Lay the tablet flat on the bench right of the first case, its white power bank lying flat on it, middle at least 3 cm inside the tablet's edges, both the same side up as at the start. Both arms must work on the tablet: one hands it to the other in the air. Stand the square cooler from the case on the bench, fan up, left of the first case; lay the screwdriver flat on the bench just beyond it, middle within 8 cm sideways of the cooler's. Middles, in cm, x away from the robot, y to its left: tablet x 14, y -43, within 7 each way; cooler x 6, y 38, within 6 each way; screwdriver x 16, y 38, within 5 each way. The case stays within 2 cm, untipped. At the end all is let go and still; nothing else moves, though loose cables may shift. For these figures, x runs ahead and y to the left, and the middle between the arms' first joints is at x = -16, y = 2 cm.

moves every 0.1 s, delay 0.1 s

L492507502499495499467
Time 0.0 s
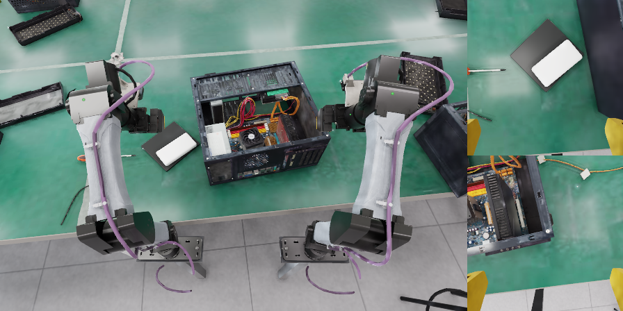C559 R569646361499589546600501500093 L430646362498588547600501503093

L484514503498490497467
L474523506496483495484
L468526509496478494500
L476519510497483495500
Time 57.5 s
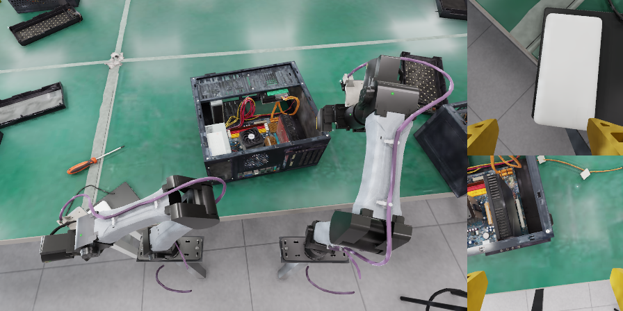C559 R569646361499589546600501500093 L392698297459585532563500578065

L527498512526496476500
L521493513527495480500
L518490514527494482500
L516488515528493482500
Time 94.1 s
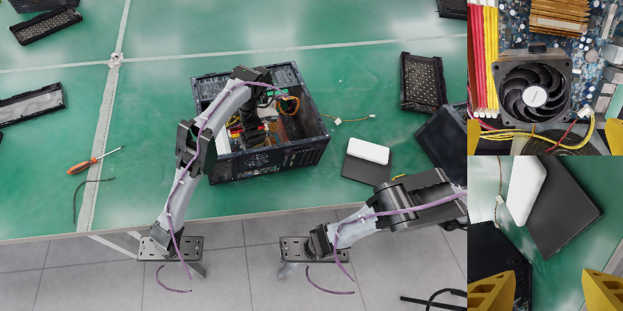C559 R623696337478561576520579442048 L510690385508600495535493406093

R493489500501502505500 L508494512506498495500
R494493500501502505500 L508494512506499495500
R496496501501502505500 L508494512506499495500
R496496501502502504500 L508494512506499495500
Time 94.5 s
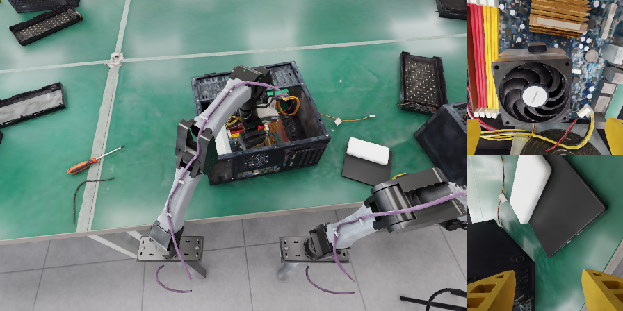C559 R622694337478561576519579442048 L510690385508600495535493406093

R497496501502501504500 L508494512506499495500
R497496501502501504500 L508494512506498495500
R497496501501501504500 L508494512506499495500
R497497501502501504500 L506494509505499496500
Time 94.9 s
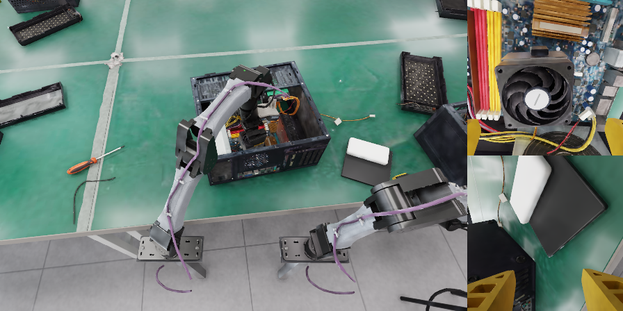C559 R622694337478561576519580442048 L510690386510599497535494406093

R497497501502501504500 L505494508504499497500
R497497502502501504500 L504494507504499497500
R497497502502501504500 L504494506504499497500
R497498502502501504500 L503495506503499497500
R497497502502501504500 L503495506503499497500
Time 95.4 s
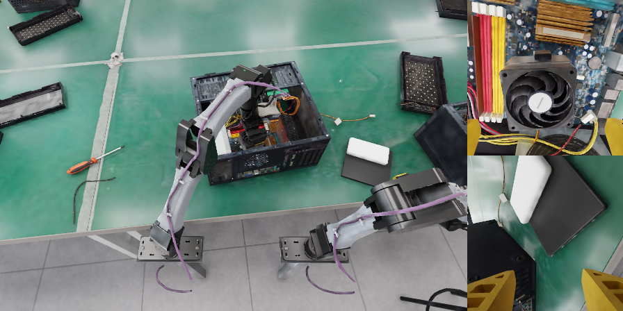C559 R622693336478561576518580442048 L511690386511599498535495406093

R497497502502501504500 L503495505503499498500
R497498502502501504500 L502495505503499498500
R497498502502501504500 L503504508505503497500
R497498502502501504500 L505513510507508496500
R497498502502501504500 L504519509507508496500
R497497502502501504500 L505513511508508495500
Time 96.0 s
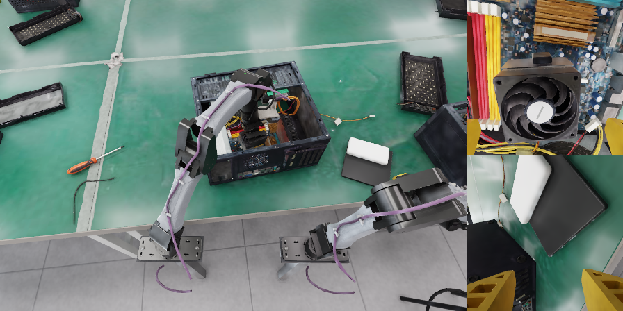C559 R622693336478561576518580442048 L511695386510599497533494406093

R497498502501501504500 L507503513510506494500
R498498501501501503500 L507497513510505494500
R498499501 L505496511508504495500
R499499501 L504496509507503495500
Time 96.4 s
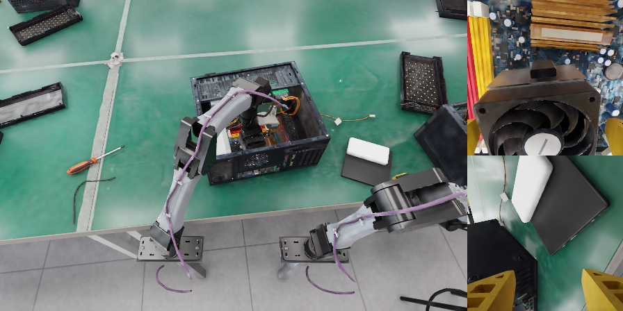C559 R621693337477560577517580443048 L511702387511599498529495404093

R499499501 L503497507506502496500
R499499501 L502498506506502496500
R499499501 L502496507506502496500
R499499501 L503493507506502496500
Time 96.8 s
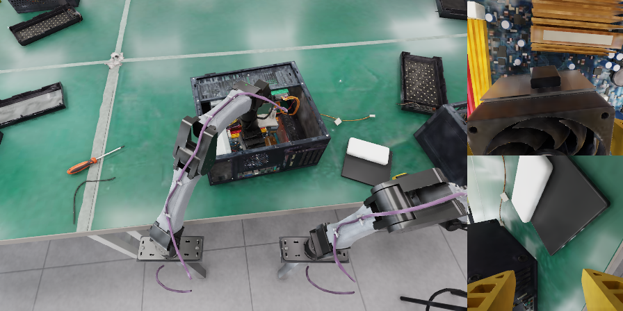C559 R621693337477560577517580443048 L512705387511599499528496404093

R499499501 L503490507506502496500
L502488506505502497500
L501488505505502497500
L501488505505502497500
